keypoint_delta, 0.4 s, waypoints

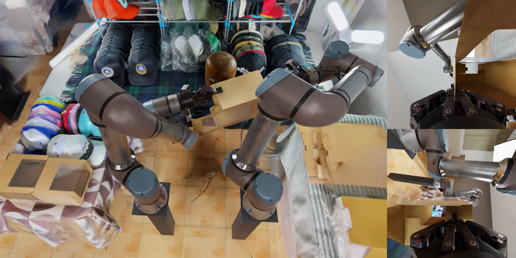R 300 840 713, -95 12 -29, -7 -98 -18, 0. L 90 804 690, 96 -12 24, 8 98 19, 3. Camera 1198, -2 85 53, 100 2 0

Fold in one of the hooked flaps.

R541530518499501500499501500 L500500500499496499500504501
